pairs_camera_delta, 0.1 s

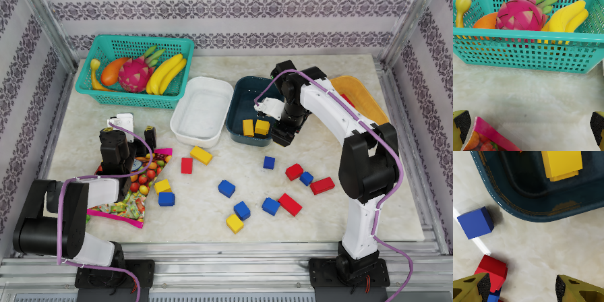R 172 -51 991, -1 42 91, 51 -78 37, 48. L -279 -62 1011, -5 -63 78, 100 -2 4, 93. Camera 953, -1 -49 -87

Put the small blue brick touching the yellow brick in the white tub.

R: position x=+41 y=+50 z=-36 rotation rx=-1.0 ry=+6.4 rz=+13.5 grip=+1 | L: rotation rx=+0.1 ry=+0.0 rz=+0.0
